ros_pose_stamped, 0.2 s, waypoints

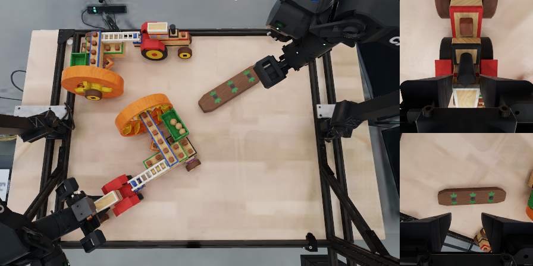R 100 -220 253, 8 17 -98, -53 84 10, 44. L -236 251 118, 27 -44 -85, 85 52 0, 31. Camera -172 -22 805, 20 0 -98, -1 -100 0
right_pose: {position: {x: 0.1000, y: -0.2200, z: 0.2534}, orientation: {x: -0.274, y: 0.957, z: 0.070, w: 0.064}}
right_gripper: {position: 0.0443}
left_pose: {position: {x: -0.2364, y: 0.2512, z: 0.1179}, orientation: {x: 0.470, y: 0.840, z: -0.131, w: 0.235}}
left_gripper: {position: 0.0313}

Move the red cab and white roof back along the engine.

right_pose: {position: {x: 0.1000, y: -0.2201, z: 0.2532}, orientation: {x: -0.274, y: 0.957, z: 0.070, w: 0.065}}
right_gripper: {position: 0.0459}
left_pose: {position: {x: -0.2382, y: 0.2540, z: 0.1169}, orientation: {x: 0.471, y: 0.841, z: -0.129, w: 0.233}}
left_gripper: {position: 0.0000}
